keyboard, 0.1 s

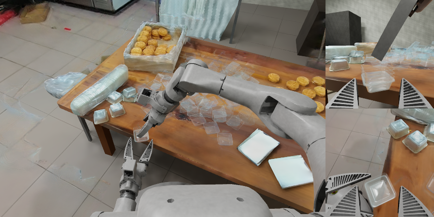R -100 762 599, -48 87 12, 24 0 97, 79. L -111 829 569, 13 3 99, 99 0 -13, 86. Camera 848, -1 73 68, 100 2 0

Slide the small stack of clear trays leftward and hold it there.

R> a1 f2 s1 x1 L> d1 w2 x1
